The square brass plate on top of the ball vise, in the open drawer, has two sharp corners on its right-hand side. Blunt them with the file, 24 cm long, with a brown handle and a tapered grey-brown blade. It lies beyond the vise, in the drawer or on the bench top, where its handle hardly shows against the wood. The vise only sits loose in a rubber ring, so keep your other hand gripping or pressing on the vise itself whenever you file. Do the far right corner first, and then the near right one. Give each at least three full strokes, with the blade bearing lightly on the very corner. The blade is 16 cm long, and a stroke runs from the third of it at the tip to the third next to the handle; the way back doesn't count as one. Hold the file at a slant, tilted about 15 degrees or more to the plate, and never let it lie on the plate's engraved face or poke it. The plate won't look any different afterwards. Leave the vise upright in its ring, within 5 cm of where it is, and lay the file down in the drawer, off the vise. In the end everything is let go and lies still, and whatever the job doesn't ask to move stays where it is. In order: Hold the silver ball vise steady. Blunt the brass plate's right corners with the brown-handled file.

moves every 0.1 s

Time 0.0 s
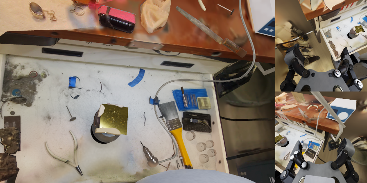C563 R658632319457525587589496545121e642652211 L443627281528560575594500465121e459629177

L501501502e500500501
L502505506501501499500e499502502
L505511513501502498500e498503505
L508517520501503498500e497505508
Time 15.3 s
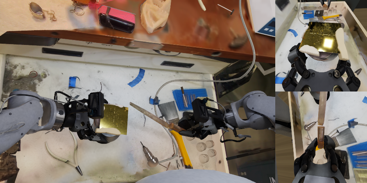C563 R603697294428568485507529596021e674586267 L545698296594535504505499400108e447632240

R497506502
R497504502e489496514
R497504503e487494516
R499505502500499500490
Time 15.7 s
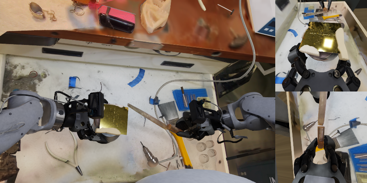C563 R602700294428568485507529595021e671586271 L545698296594535504505499400108e447632240

R498503503
R499502501
R498499502e495497506
R498498503e495496505
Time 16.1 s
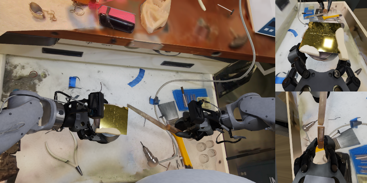C563 R602701293428568484506529595021e670586272 L545698296594535504505499400108e447632240

R499498503
R499498504
R499498503
R500499502
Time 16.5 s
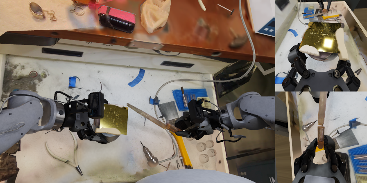C563 R602701294428568484506529596021e669586273 L545698296594535504505499400108e447632240

hold
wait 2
R490503503503500500490
R480505506505500499490
R470499505
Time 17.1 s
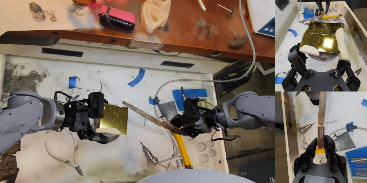C563 R597702297429569488507525597021e667586275 L545698296594535504505499400108e447632240

R465493505
R476494503e484494514
R477493504e483492515
R473491507
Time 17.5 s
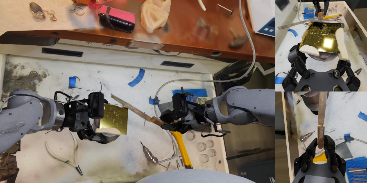C563 R587699299429569488508525597021e661584280 L545698296594535504505499400108e447632240

R478493505
R477491505
R472490508
R477491506
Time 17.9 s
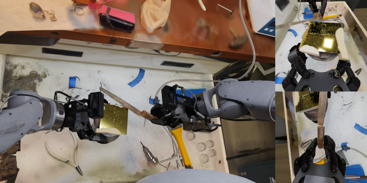C563 R577695302429569488507525597021e657582283 L545698296594535504505499400108e447632240

R501495500e496491502
R521498496500500498490e506489495
R532504493500500497490
R535508491500500497490
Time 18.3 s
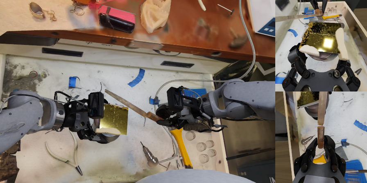C563 R585695300430571487507524597021e658579282 L545698296594535504505499400108e447632240

R536512490
R534513490500501498490
R534515490500501498490
R534516488500500498490
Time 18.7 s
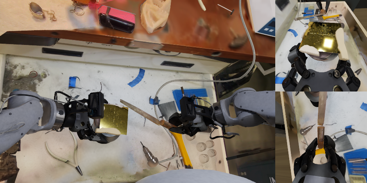C563 R598700297432572487507523597021e663581278 L545698296594535504505499400108e447632240

R521511492
R499505498
R483500502
R472496505
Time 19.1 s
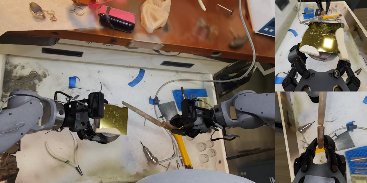C563 R598702297433573488508524597021e663581278 L545698296594535504505499400108e447632240

R466492506
R476494504
R477493504
R472491506
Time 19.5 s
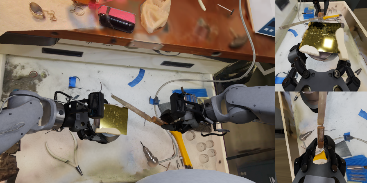C563 R587699299433573488508524597021e659580282 L545698296594535504505499400108e447632240

R476492504
R477492505
R472490508e481493511
R477491506e483493510
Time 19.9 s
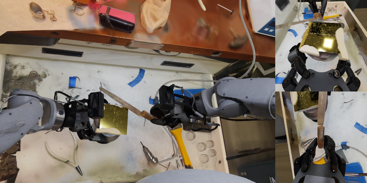C563 R577695302433573487508524597021e654579285 L545698296594535504505499400108e447632240

R502495500501499499490
R522498496
R532503494500500498490
R534508492500500497490
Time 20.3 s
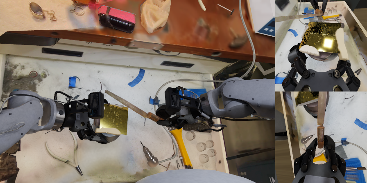C563 R585695300435575487507523597021e656577283 L545698296594535504505499400108e447632240

R535511490500500497490
R534513489500501498490
R533515489500501498490
R533517489500501498490
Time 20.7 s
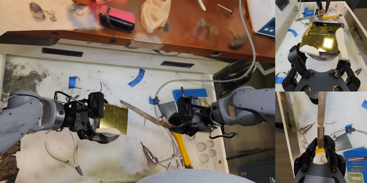C563 R598700296437577487508522597021e661577280 L545698296594535504505499400108e447632240

R521511493
R500505498
R483500502
R472496505
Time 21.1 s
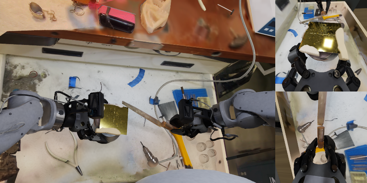C563 R598702297437577488510523597021e661578280 L545698296594535504505499400108e447632240

R466492506
R476494504
R476493503
R472492506
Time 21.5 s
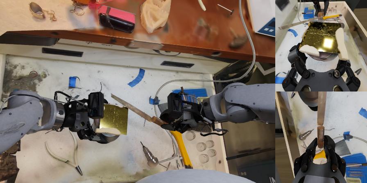C563 R587699299437577488510523597021e656577283 L545698296594535504505499400108e447632240

R477493504
R477492505
R472490507
R477491505
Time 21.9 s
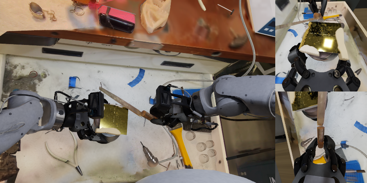C563 R578695302437577488509523597020e652576286 L545698296594535504505499400108e447632240

R502495500500498499490
R522498497
R532504494500500497490
R534509492
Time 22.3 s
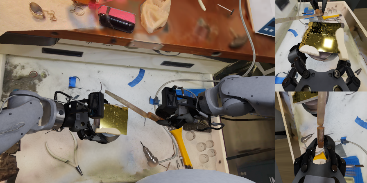C563 R585695300440579487508523597020e655575284 L545698296594535504505499400108e447632240

R535511490500500498490e522505485
R534513489500501497490e522507485
R534515489
R533517487499500498490
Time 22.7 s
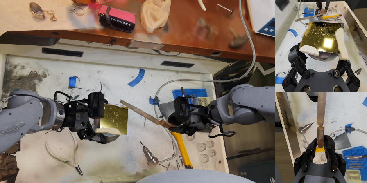C563 R599700297442580487509522597020e661577279 L545698296594535504505499400108e447632240

R521512492
R499504498
R483500502
R472496505
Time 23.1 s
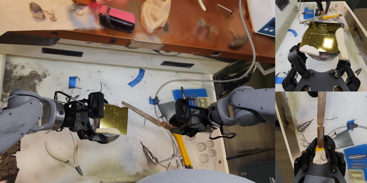C563 R598702297443581487510522597020e661578280 L545698296594535504505499400108e447632240

R467492506
R476494503
R477494504
R472492506
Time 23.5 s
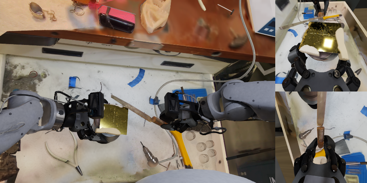C563 R588699299443581487510523597020e656577284 L545698296594535504505499400108e447632240

R477493504
R477492504
R472491507
R477492506
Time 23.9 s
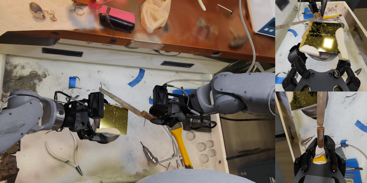C563 R578695302443581486509523597020e651575286 L545698296594535504505499400108e447632240

R505493501502499498490
R529492497502499496490
R529492498501500497490
R529496496505499498490
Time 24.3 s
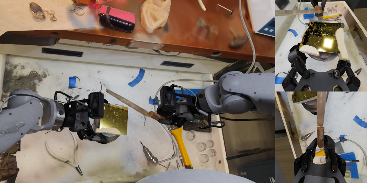C563 R586692301446583488508519598020e655571283 L545698296594535504505499400108e447632240

R533499493510496497490
R531500491509497498490e530498475
R525501492512497499490e530502474
R523503492516496499490
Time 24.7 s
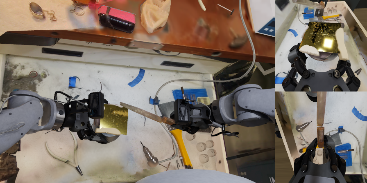C563 R598693299450586499502502600020e665570275 L545698296594535504505499400108e447632240

R513502492509497500490
R508502493509497501490
R510504495515494500490
R509506490517494499490
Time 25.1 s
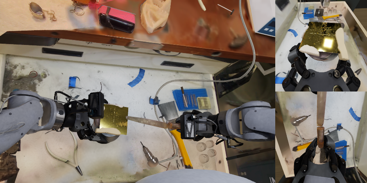C563 R602694298450586513494482598020e670571269 L545698296594535504505499400108e447632240

R506506491516494500490
R503504493509497500490
R501506496505499500490
R498507498505498500490
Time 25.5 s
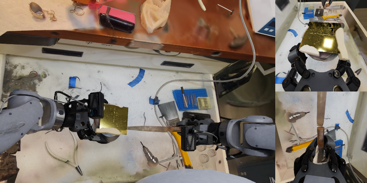C563 R603696297449583522490469594020e672573267 L545698296594535504505499400108e447632240

R498508496504498500490
R498507498505498500490e503510500
R498507499505498499490e502510500
R498507499505498500490
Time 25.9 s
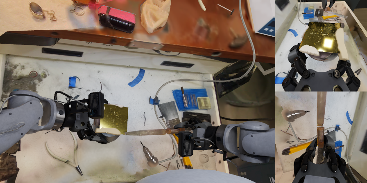C563 R602698297449582527487462592020e672576267 L545698296594535504505499400108e447632240

R498505499503499500490
R500503498
hold
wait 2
R489503501500499501490
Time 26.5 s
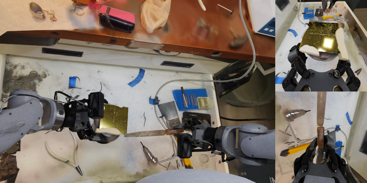C563 R602699297449581527486461591020e672577268 L545698296594535504505499400108e447632240

R480505502500499502490
R471500498
R466494494
R475494494
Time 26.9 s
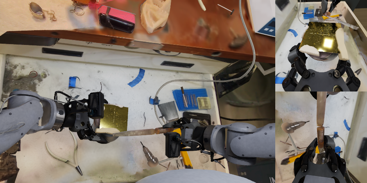C563 R591699297448581528486460591020e668580274 L545698296594535504505499400108e447632240

R475492494
R471491493
R475492494
R476492493
